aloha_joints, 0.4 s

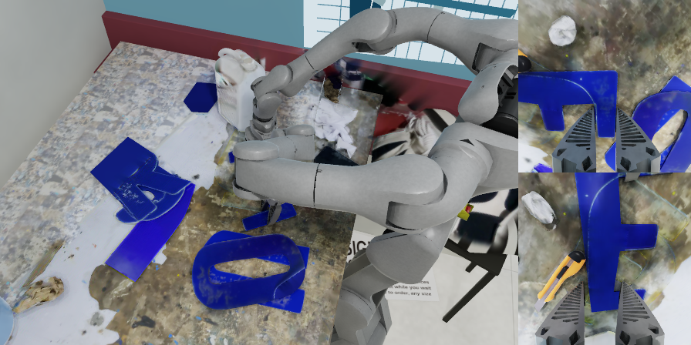R joints -1 -12 -128 -61 5 0 52, 568 -90 16, 12 -8 -99, 60 80 1, 81. L joints 3 22 122 -106 -7 54 -50, 411 86 17, 10 14 -99, -83 56 0, 48. Camera -1 708 1210, 35 -49 -79, -81 -59 1
[0.059, 0.381, 2.135, -1.857, -0.131, 0.939, -0.876, 0.40, -0.023, -0.201, -2.240, -1.064, 0.089, -0.008, 0.900, 0.67]

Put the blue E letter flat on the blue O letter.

[0.059, 0.381, 2.135, -1.857, -0.131, 0.939, -0.876, 0.33, -0.016, -0.208, -2.240, -1.082, 0.086, -0.015, 0.901, 0.67]
